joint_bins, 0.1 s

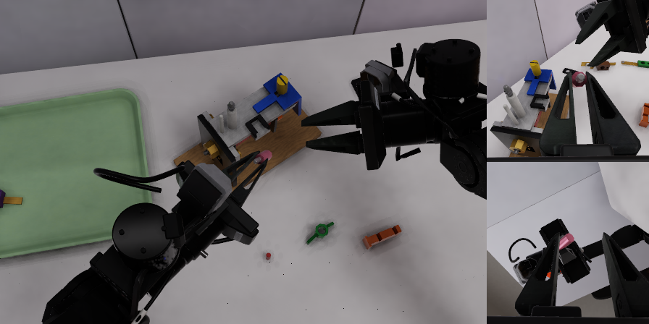R joints 16 106 -82 7 65 81, 349 -81 243, 12 96 -25, -40 -19 -90, 36. L joints -45 94 -57 -33 -4 6, 313 -1 262, 64 -76 -8, -77 -64 -9, 11. Camera 71 47 912, 36 -5 -93, -14 -99 0

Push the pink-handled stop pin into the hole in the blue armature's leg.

129 125 132 122 128 146 95 128 128 128 128 128 128 0
